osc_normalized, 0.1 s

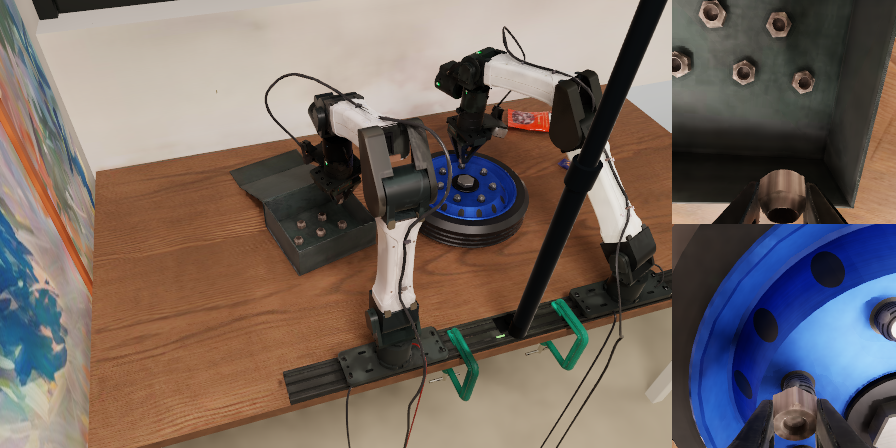R 426 -93 107, -1 -1 -100, -100 -6 1, 20. L 338 252 142, 17 -7 -98, 31 -94 12, 20. Camera -487 511 912, 68 -21 -70, -29 -96 0

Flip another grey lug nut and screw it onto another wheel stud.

[0.006, 0.004, 0.007, 0.012, 0.014, 0.281, 0.73, -0.010, -0.034, 0.060, 0.006, -0.237, -0.183, 0.72]
